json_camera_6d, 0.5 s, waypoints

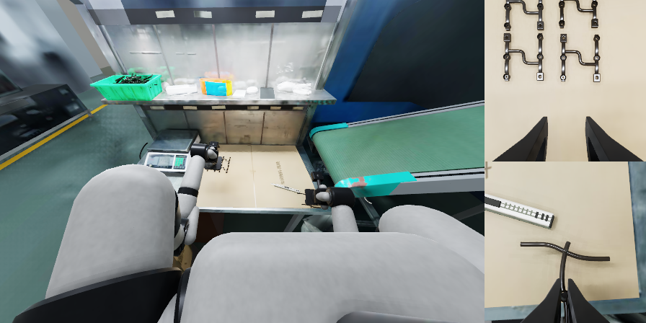R 327 173 661, 5 25 97, 100 5 -6, 5. L -148 26 755, 7 26 96, 99 8 -9, 29. Base. Camera 661, -1 -71 -71
{"right": {"position": [0.327, 0.173, 0.661], "rotation": [0.061, -0.968, 0.244, 0.997, 0.047, -0.062], "gripper": 0.005}, "left": {"position": [-0.148, 0.026, 0.755], "rotation": [0.099, -0.963, 0.250, 0.993, 0.078, -0.090], "gripper": 0.029}, "base": [0.000, 0.000, 0.000]}

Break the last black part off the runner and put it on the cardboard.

{"right": {"position": [0.327, 0.173, 0.661], "rotation": [0.061, -0.968, 0.244, 0.997, 0.048, -0.061], "gripper": 0.000}, "left": {"position": [-0.148, 0.026, 0.755], "rotation": [0.099, -0.963, 0.249, 0.993, 0.079, -0.089], "gripper": 0.030}, "base": [-0.025, -0.002, 0.000]}
